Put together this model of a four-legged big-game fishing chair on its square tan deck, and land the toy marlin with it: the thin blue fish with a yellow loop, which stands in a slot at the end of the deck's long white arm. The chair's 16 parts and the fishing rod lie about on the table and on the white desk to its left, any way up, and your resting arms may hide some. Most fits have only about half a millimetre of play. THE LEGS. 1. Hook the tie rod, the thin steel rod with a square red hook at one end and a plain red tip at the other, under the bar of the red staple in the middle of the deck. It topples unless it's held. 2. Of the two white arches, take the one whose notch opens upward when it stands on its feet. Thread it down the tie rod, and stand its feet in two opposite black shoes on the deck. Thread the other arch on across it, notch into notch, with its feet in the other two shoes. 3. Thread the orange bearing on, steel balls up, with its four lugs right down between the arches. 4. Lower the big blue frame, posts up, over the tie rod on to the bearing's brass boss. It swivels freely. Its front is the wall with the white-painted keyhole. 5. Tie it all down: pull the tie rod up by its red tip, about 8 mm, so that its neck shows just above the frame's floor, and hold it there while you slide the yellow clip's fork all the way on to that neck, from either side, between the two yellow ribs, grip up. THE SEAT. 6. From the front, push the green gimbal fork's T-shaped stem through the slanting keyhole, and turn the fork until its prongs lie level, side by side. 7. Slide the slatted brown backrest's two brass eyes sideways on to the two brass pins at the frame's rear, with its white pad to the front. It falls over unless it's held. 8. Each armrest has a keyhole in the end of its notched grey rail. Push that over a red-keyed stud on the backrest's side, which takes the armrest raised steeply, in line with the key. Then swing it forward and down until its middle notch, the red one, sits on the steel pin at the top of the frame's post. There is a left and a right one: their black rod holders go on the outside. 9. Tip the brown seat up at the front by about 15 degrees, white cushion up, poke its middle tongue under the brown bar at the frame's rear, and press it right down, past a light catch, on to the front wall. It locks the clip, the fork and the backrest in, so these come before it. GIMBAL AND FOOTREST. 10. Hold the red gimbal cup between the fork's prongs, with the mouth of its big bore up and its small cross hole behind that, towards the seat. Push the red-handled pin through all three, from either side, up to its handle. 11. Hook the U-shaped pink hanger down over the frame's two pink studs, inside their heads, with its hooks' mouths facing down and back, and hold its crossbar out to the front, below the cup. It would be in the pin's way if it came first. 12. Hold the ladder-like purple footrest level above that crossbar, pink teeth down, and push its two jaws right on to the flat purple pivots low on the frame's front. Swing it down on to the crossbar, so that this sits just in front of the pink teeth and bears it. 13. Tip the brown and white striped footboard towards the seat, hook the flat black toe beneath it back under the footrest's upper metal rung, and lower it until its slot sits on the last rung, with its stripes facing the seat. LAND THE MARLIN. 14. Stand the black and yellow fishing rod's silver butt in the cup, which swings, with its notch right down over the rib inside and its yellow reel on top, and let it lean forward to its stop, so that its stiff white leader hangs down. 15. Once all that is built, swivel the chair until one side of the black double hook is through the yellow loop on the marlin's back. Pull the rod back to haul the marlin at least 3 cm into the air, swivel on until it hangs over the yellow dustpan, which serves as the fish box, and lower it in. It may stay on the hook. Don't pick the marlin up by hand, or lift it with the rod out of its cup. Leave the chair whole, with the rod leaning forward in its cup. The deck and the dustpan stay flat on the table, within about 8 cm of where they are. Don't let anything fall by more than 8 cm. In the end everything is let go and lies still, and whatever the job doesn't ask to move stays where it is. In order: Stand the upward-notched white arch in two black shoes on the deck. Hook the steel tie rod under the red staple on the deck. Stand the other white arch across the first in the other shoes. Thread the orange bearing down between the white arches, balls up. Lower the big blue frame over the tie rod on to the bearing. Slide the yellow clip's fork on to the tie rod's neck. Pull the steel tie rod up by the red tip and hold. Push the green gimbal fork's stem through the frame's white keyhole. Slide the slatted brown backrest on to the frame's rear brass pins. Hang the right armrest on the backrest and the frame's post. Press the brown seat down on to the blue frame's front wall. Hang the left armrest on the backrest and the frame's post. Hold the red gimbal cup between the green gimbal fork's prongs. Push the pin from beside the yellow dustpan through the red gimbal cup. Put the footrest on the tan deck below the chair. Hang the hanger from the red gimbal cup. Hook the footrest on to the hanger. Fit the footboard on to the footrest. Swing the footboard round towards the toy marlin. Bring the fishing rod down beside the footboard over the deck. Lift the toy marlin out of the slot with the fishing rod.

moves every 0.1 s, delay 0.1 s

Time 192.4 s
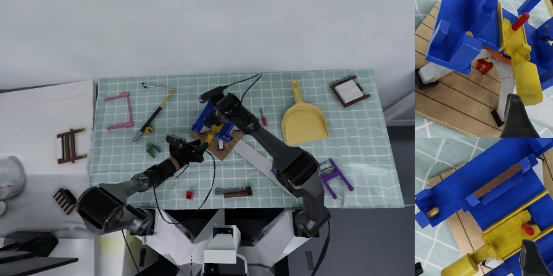C572 R498728341488597522590501544020 L482736321566544561574448458034

R504491498501499501500 L490499500499497502500
R509481495501498502500 L479499501497494504500
R518473491502496505500 L472503506495490506500
R525470489502495507500 L470508510493488507500
R527474491502495507500 L472510512493488507500
R527475491505495508500 L473509514492487506500
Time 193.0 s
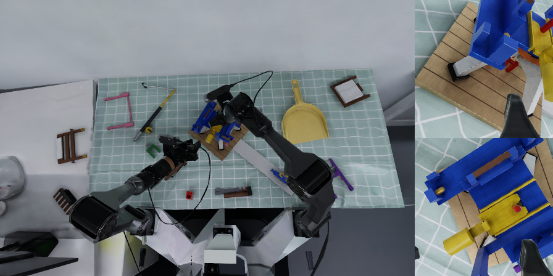C572 R503718338481595524587506549020 L473737322556552565582452468034

R528476489507494509500 L474507517492487505500
R529476488507494509500 L475505518493486504500
R529477487509495509500 L476506517492486504500
R530479485511496509500 L476506516492487504500
R529481484511496509500 L476507515491487504500
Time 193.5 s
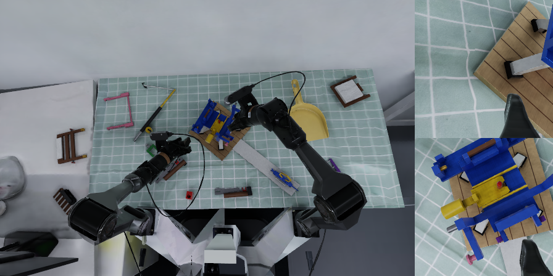C572 R515706331467590530582511556020 L462742327539564566589456489034

R530483483513497509500 L476508513490487504500
R531485481515498508500 L475510512488486504500
R528489483514498507500 L477510510489487503500
R528492482516500506500 L476511509487486503500
R529494480517501506500 L474512508485485503500
